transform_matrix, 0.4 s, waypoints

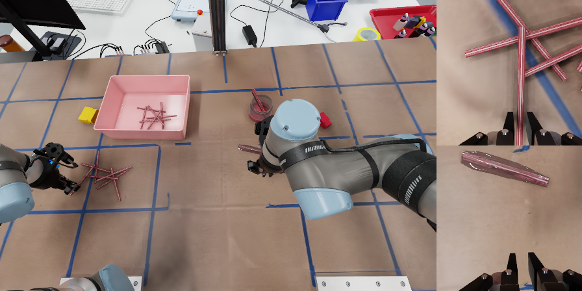R 400 -137 87, 0 0 -100, 0 -100 0, 15. L 395 527 15, 0 -1 -100, -55 -84 1, 15. Camera 221 -17 704, 41 4 -91, -2 -100 -5
right matrix: 1.000 0.005 -0.004 0.400 0.005 -1.000 -0.001 -0.137 -0.004 0.001 -1.000 0.087; gripper: 0.015
left matrix: 0.837 -0.547 -0.003 0.395 -0.547 -0.837 -0.005 0.527 0.001 0.006 -1.000 0.015; gripper: 0.015

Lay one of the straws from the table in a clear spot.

right matrix: 1.000 0.004 -0.004 0.401 0.004 -1.000 -0.003 -0.137 -0.004 0.003 -1.000 0.087
left gripper: 0.003
